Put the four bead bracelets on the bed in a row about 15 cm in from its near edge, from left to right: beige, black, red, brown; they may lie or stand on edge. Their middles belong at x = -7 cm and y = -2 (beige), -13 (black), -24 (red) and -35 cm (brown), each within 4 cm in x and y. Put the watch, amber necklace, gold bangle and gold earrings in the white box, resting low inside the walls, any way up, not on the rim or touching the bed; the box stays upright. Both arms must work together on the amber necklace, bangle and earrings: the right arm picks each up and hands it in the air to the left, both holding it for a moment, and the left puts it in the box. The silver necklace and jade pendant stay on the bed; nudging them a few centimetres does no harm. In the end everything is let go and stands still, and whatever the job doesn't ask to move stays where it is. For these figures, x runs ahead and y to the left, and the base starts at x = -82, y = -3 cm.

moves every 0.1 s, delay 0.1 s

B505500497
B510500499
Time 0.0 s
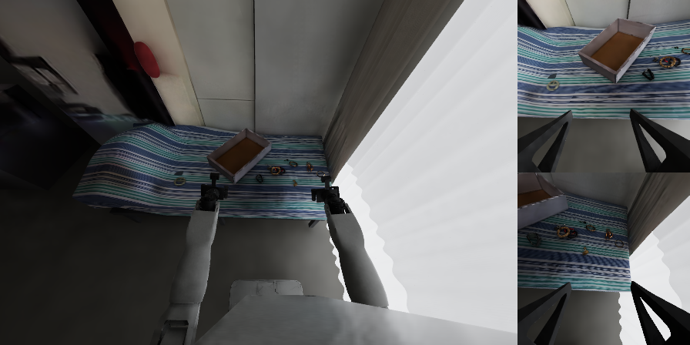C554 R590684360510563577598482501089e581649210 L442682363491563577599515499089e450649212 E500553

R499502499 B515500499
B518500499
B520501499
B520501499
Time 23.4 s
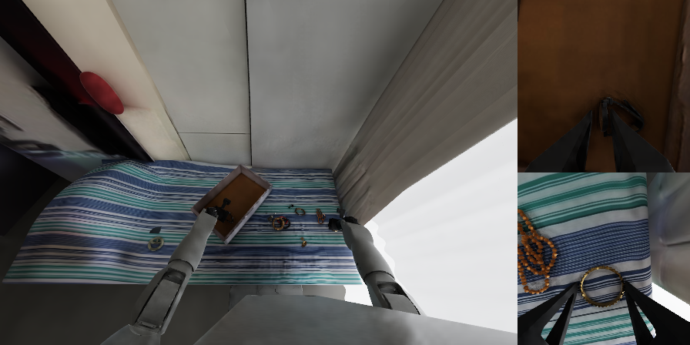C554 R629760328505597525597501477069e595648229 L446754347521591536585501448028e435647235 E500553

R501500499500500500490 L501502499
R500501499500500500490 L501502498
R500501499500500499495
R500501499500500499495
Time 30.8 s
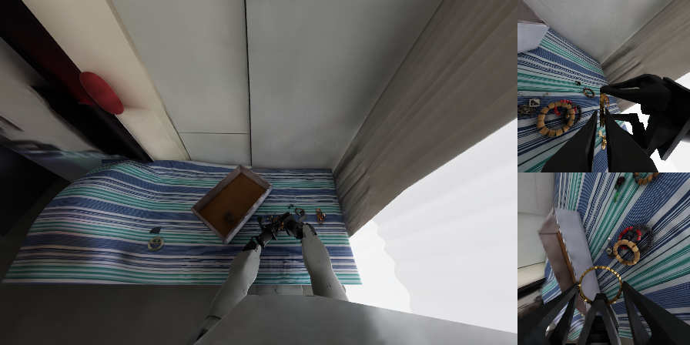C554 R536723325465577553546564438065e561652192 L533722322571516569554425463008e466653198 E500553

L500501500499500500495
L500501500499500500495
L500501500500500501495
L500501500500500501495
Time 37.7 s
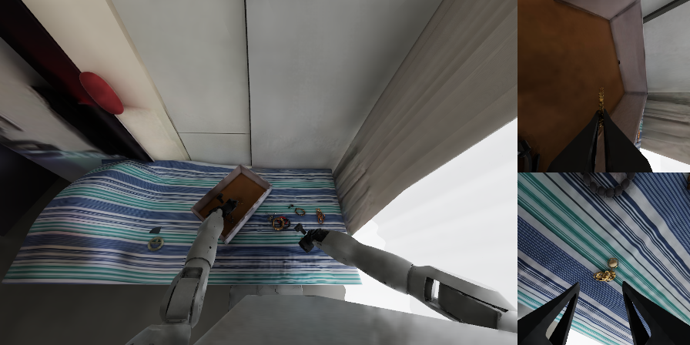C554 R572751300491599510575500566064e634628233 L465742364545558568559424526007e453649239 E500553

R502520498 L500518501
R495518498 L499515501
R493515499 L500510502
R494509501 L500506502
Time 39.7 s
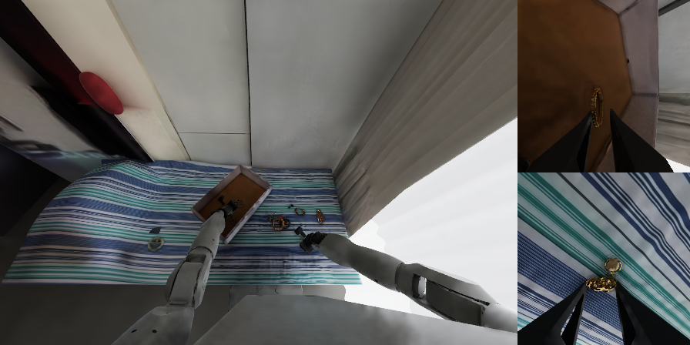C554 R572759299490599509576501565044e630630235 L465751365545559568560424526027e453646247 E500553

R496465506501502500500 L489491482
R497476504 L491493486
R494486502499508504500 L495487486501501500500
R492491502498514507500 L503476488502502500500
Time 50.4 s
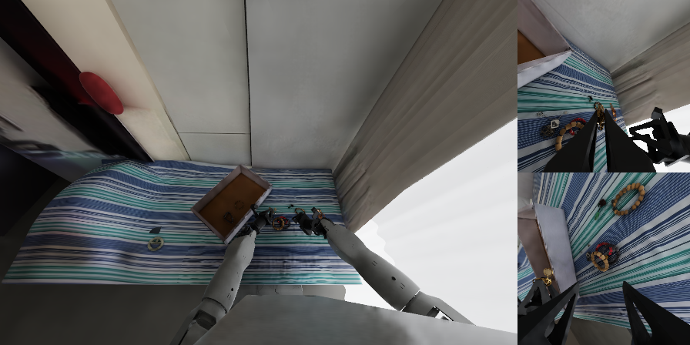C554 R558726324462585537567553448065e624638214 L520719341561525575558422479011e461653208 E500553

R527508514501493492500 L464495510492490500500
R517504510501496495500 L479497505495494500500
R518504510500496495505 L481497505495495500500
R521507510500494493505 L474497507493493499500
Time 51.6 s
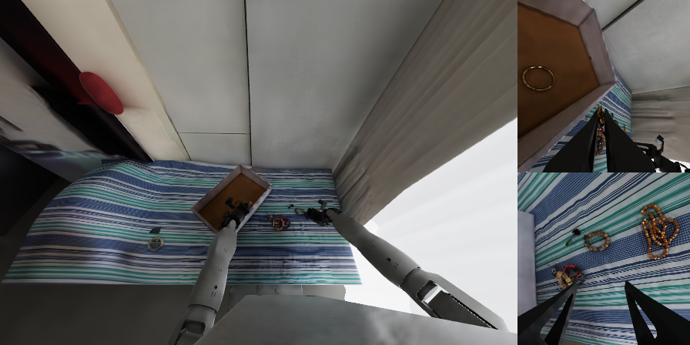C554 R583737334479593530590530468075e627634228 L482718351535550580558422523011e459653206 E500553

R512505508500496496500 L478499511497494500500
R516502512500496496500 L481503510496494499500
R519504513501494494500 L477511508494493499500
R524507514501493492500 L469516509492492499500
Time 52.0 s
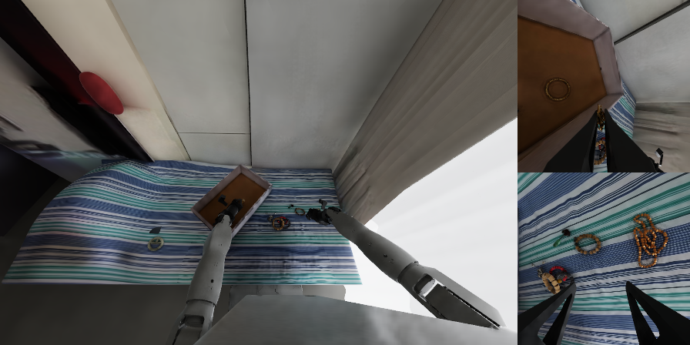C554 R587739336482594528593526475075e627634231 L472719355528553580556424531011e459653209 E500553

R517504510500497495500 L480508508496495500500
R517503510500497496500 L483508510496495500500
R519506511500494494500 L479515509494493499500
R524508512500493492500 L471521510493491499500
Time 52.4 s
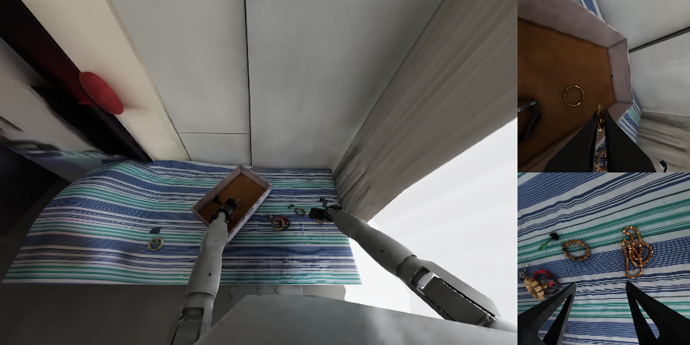C554 R595743338488596526597517483075e627632236 L461725358520561577552427544011e459653214 E500553

R517502512500497495500 L482512508496495500500
R514502512501497497500 L484512508496495500500
R514505510501495496500 L480517509495494499500
R518507510500494494500 L474522510493492499500e493497525
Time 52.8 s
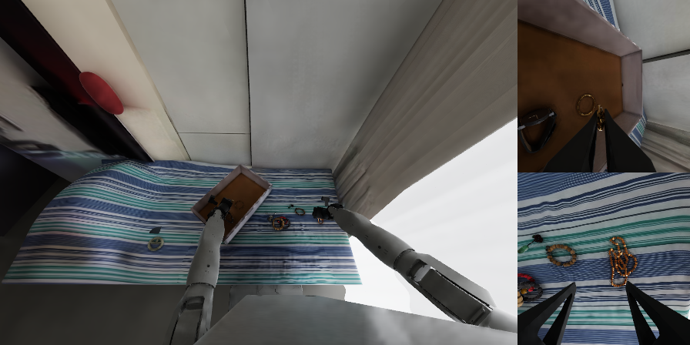C554 R602745342493596526599510489075e627631240 L452732360514566573548430554011e459653221 E500553

R514503509500496495500 L482513509496495500500
R510500510500497497500 L485509508497497500500
R507501508500497498500 L484509507497496500500
R508503506500498497500 L486511506497496500500
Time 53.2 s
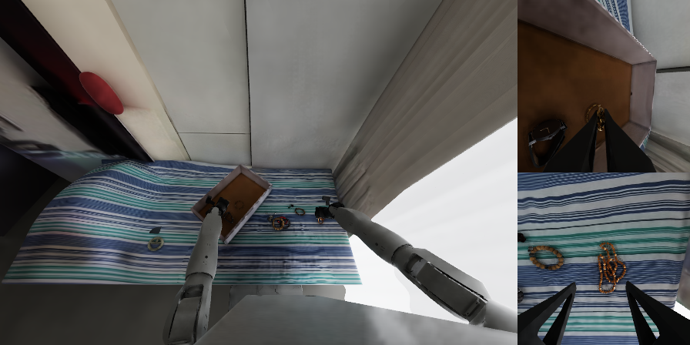C554 R606747344496597526600505494075e626630244 L446737363510570571544433560011e458652227 E500553

R507502505500498497500 L488508505498496500500
R505501505 L491506505498497500500
R503500505 L493504503
R503500505501499499500 L494503503499499500500
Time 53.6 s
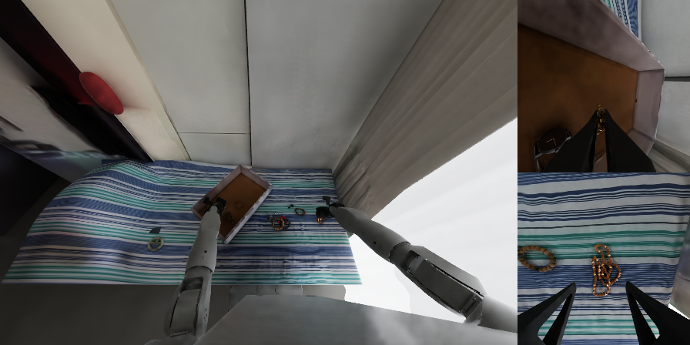C554 R609748345499597525600502496075e625630245 L442740364507573568541435564011e457651232 E500553

R503500504 L494504502499498500500
R503501503500499499500 L493505502498498500500
R504500505500499499500 L493504503
R503500505501499499500 L494503503499498500500
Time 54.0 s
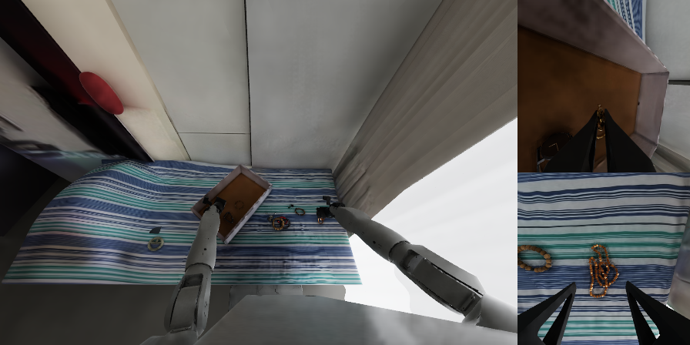C554 R610749345500597525600501498075e625630246 L440742364506574567540437566011e457650234 E500553

R501499505 L496501502
R500499503e502497505
R500499502e502497505
R502497504
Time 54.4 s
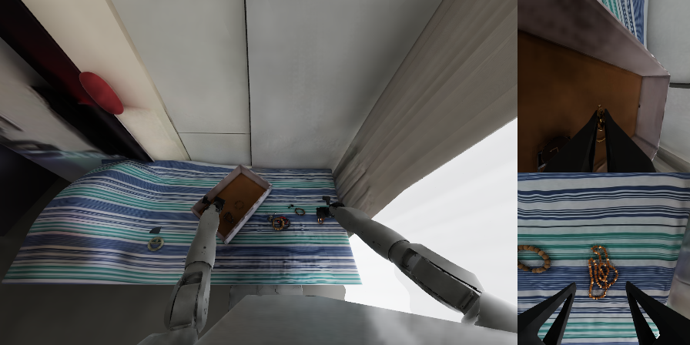C554 R609750345499597525600501499075e625630247 L438742365505574567539437567011e456650235 E500553

R504496506
R504497505
R503498503
R503499501
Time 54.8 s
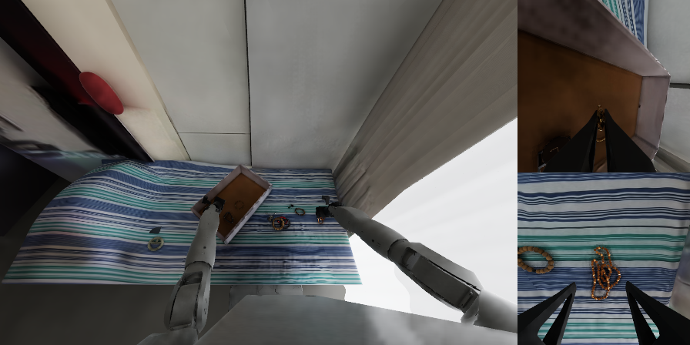C554 R608749345499597525600501499075e625629248 L438742365505574567539437567011e456650235 E500553

R503499501
R502499501
R502499501
R502499501
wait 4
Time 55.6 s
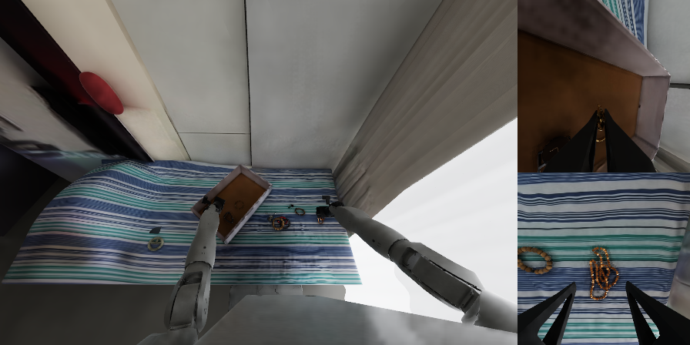C554 R609749346499597525600501499075e625629248 L438742365505574567539437567011e456650235 E500553

hold
R502507499500499500500 L500505500
R505513499 L500510500
R505519498 L500515500
R499521499499499500500 L500517501
R492519499 L500514501
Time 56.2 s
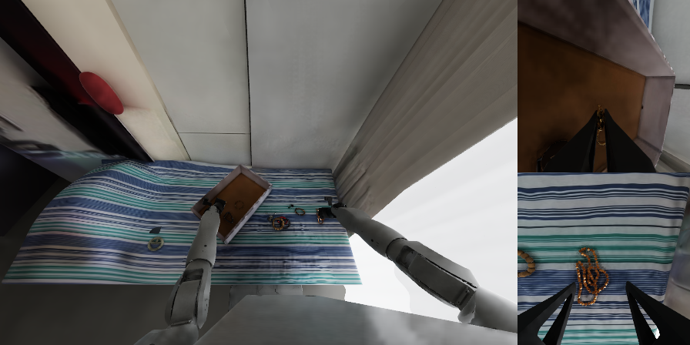C554 R614753345501597526600499499075e623630249 L439747365505574567538437567011e456649238 E500553

R491515501 L498510502
R494510501 L497506502
R497507501 L498504502
R497505499 L498504501
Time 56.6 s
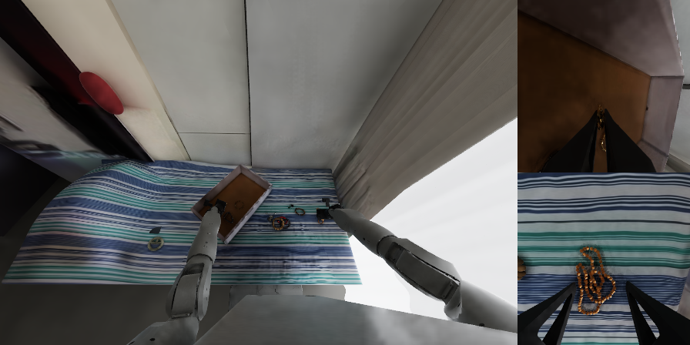C554 R613758346500597525600500500075e617632252 L439751365505574567538437568011e456648242 E500553

R497505499 L499505500
R495504499500500500495 L499503500500501500521
R495503499500500500495 L499500501500501500521
R495502500500500501490 L499499501500501500515
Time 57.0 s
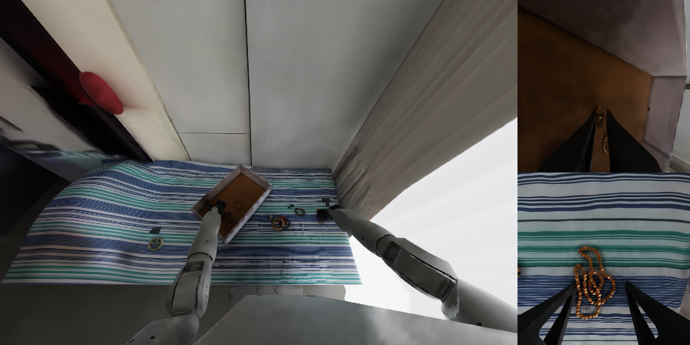C554 R613759346500597525600500500072e616632253 L439753365505574567538437568022e456648243 E500553

R496502499500500501490
R496501499500500500490
R496501499499500500490
R497502498499500500490
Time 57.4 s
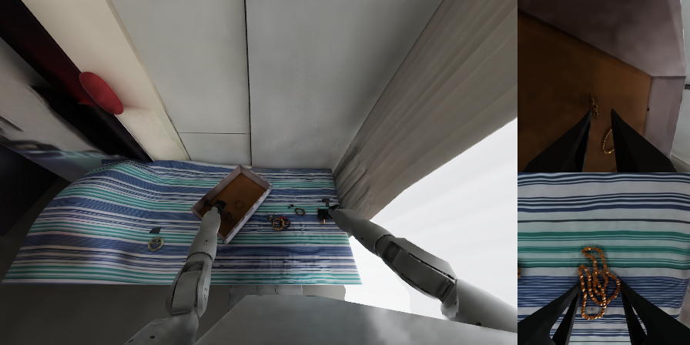C554 R613760346500597526600500500059e616632253 L439752365505574567538437567031e456648243 E500553

R497502499500500500495
R496501499500500501495
R496493499499500501495 L499493493
R497485498499500500505 L500486487
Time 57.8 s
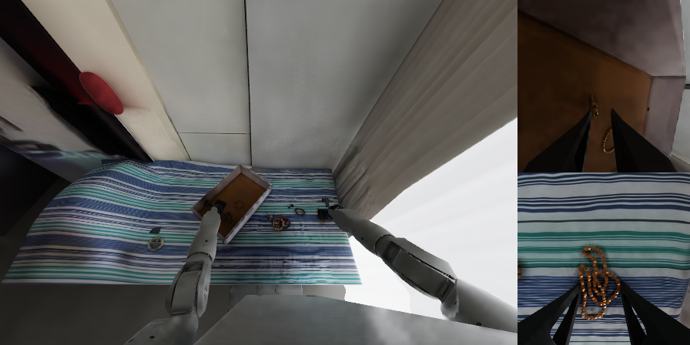C554 R612759346500597526600500500058e617632252 L438752365505574567539437567031e455648241 E500553

R492473497500500501500 L511475480504503500500
R495466494500501501500 L523472473506506500500
R489475488500504504500 L529474472506508500500
R482487485500507507500 L532478475506508500500
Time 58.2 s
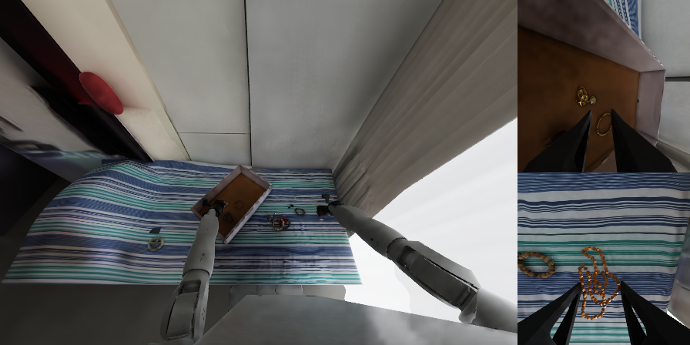C554 R609747348499596528600502498058e624629248 L441740360508570571543433561031e456652228 E500553

R475495484500508508500 L529478480506508500500
R474500485499505506500e498508484 L518483487504505500500
R474498487499505506500 L517482488504505500500
R472495488500507507500 L521479486505506500500
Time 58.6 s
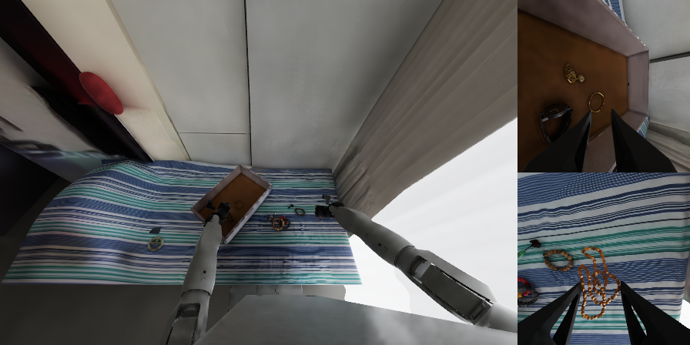C554 R602743344494596528599510488058e628630241 L451733354515565575549430552031e457653214 E500553

R466494488501508509500 L526475483507508499500
R474498488500505506500 L519486484504505499500
R474499486500505506500 L518489484504505500500
R470496488500508508500 L521486483506507501500
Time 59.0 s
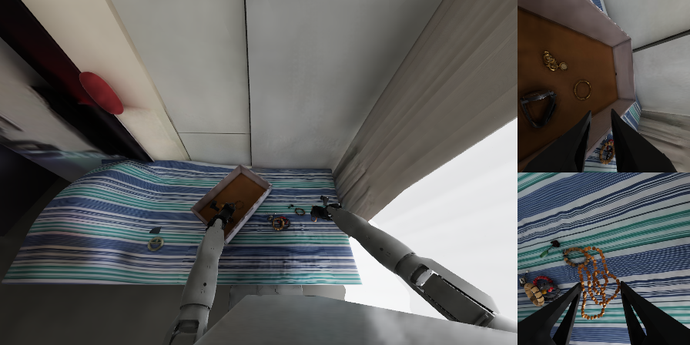C554 R593740341488594531596519479058e627632236 L461724349523559578552425541031e457653205 E500553

R465493488501509509500 L528480482508508500500
R472498488500505506500 L519488484504505500500
R472498487500505506500e490511483 L519494483504505500500
R471495488500507507500e488512481 L525494482506507501500
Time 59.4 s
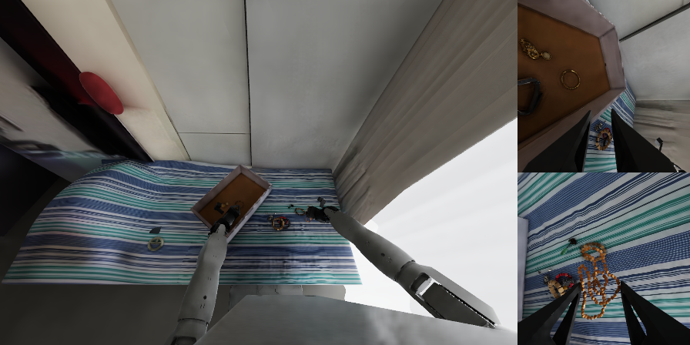C554 R584737339483593534591528470058e626635231 L470719343530552580555422530031e456653197 E500553

R465494486501508509500 L530493481508509501500
R469499485499505507500 L521498483505506500500
R471499486499506507500 L519501483504505500500
R471494490501507508500 L522500483506506501500
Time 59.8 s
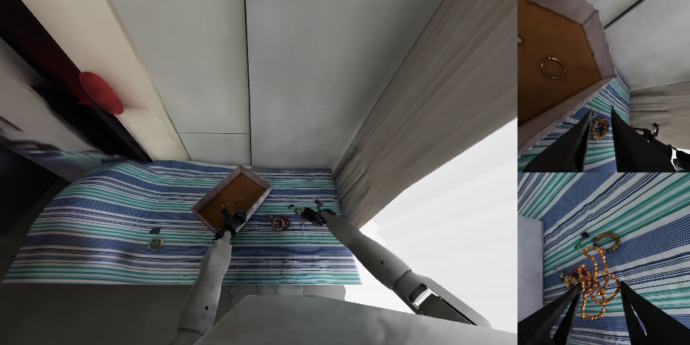C554 R574735335478591536585536461058e622638225 L481716337538545581558420517031e455652192 E500553

R468491491502508509500 L531500479507508500500
R473495489500505507500 L523502483504506500500e504498490
R471497486499506507500 L521503484505506500500e503499492
R469495487500508508500 L524502484507507500500
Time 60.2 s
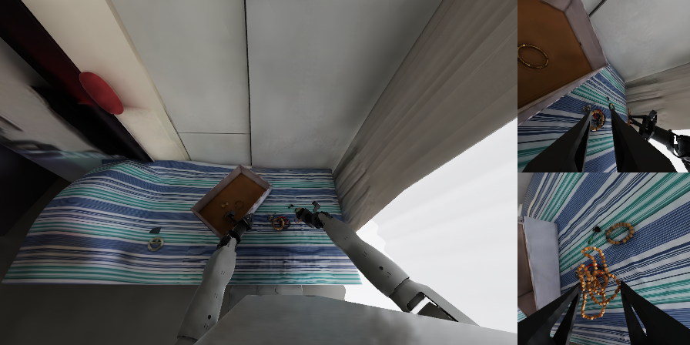C554 R565731333473587541576545453058e618641219 L491716330547538580560420503031e454651188 E500553

R463492488501509509500e478512478 L532502480508509500500
R472496489500505506500e483510484 L520503486504506500500
R471497487499505507500 L516504486505505501500
R469495487500507508500 L521503484507507501500
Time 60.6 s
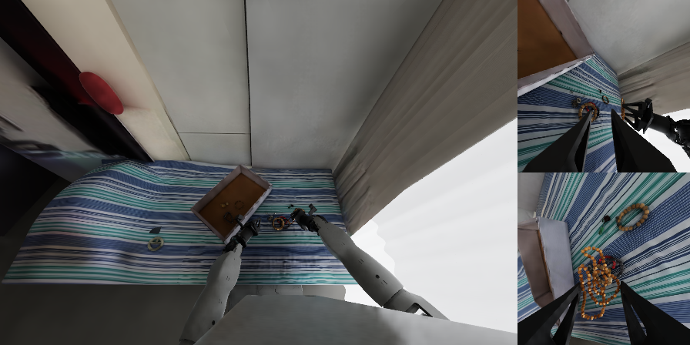C554 R555729331470584545567552448058e613644214 L502716324555531578559420490031e454651186 E500553

R470491490501509508500 L529503480508510500500
R475496489500505506500 L520503487505506500500
R475497489499504506500 L514503491504504501500
R481497492500505505500 L513501493505504501500
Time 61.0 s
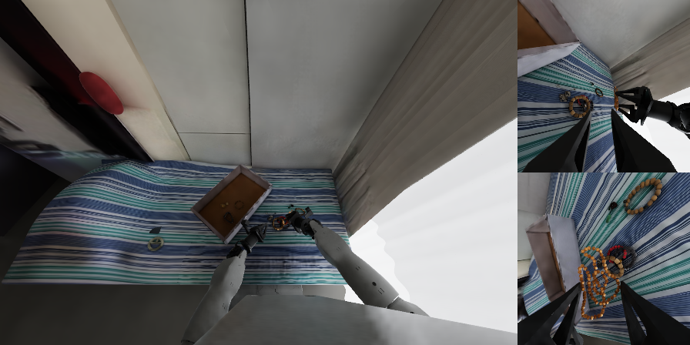C554 R547726328467581549558558443058e609646209 L511717318563524574558421477031e453650185 E500553

R483496494500505505500 L515500491505505500500
R483497493500503504500 L513501492503504500500
R484498493500502504500 L509501494502503500500
R488498495500502503500e489504492 L505500497502502500500
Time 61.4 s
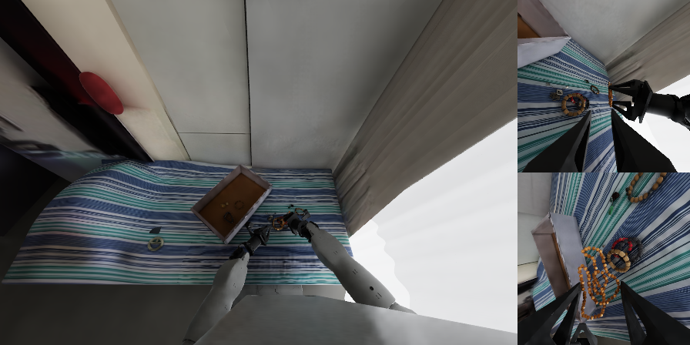C554 R542725326466579551552561440058e606647206 L517717314567521571556423470031e453650186 E500553

R491498496e490503493 L505500498502502500500
R490498496500502502500 L505500498502501500500
R488498495 L506500497502501500500
R489499495500501503500 L506500497502502500500
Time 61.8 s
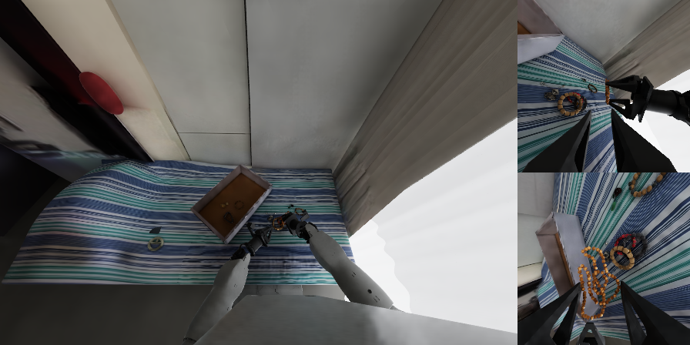C554 R540723326466578553549562439058e603648204 L519717313569519570555424466031e452651186 E500553

R491499496500501503500 L507500497
R493500496 L503500499
R495500497
R495499498
